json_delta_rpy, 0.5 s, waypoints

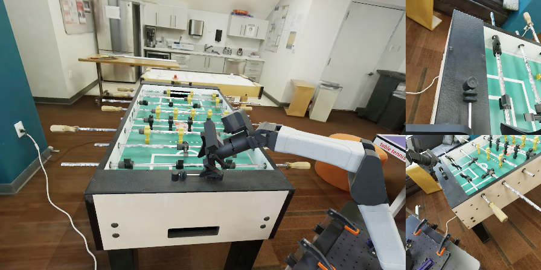R 558 225 191, 61 52 -59, 78 -49 38, 74. Camera 162 610 607, 64 -60 -47, -63 -76 11

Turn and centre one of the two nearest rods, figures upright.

{"arm": {"position": {"x": -70.4, "y": -199.0, "z": 53.1}, "rotation": {"roll": -12.1, "pitch": -5.1, "yaw": -8.0}}}
